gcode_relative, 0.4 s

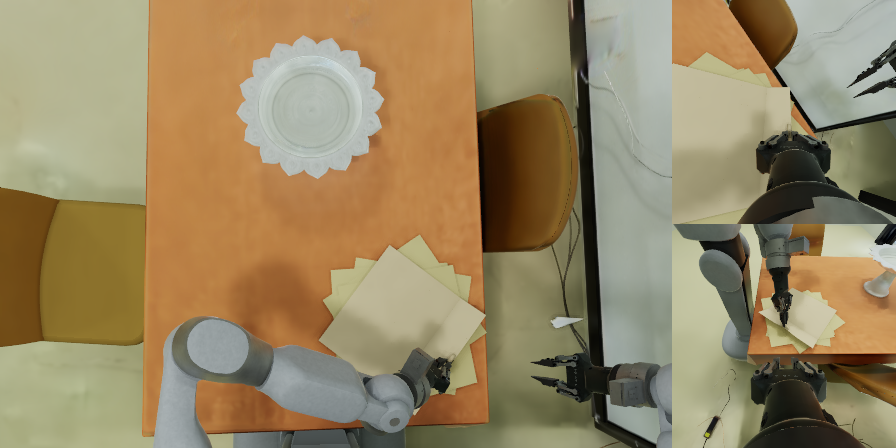R 245 -449 149, 0 53 -85, 100 1 0, 26. L 250 -288 53, 11 -58 -80, -55 -71 44, 9. Camera 443 5 1301, 10 -3 -99, -1 -100 3

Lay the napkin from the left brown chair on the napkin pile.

T1 G91 G1 X0.0 Y0.0 Z0.0 A0.0 B0.0 C0.0 S27.3
T2 G91 G1 X-0.7 Y0.7 Z-9.5 A-0.3 B0.1 C-0.1 S27.9
